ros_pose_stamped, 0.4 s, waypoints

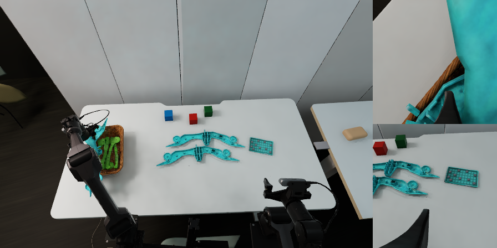R 107 -318 273, 84 -4 -53, -7 -100 -4, 100. L 434 549 122, 13 6 -99, 69 -72 5, 51. Camera -147 49 1095, 56 -2 -83, -6 -100 -2
right_pose: {position: {x: 0.1074, y: -0.3176, z: 0.2733}, orientation: {x: -0.875, y: 0.038, z: -0.483, w: 0.001}}
right_gripper: {position: 0.0998}
left_pose: {position: {x: 0.4344, y: 0.5490, z: 0.1216}, orientation: {x: -0.925, y: -0.373, z: -0.073, w: 0.004}}
left_gripper: {position: 0.0511}

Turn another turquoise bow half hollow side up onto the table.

right_pose: {position: {x: 0.1075, y: -0.3176, z: 0.2733}, orientation: {x: -0.875, y: 0.038, z: -0.483, w: 0.001}}
left_pose: {position: {x: 0.4364, y: 0.5490, z: 0.1201}, orientation: {x: -0.925, y: -0.372, z: -0.078, w: 0.004}}
left_gripper: {position: 0.0522}
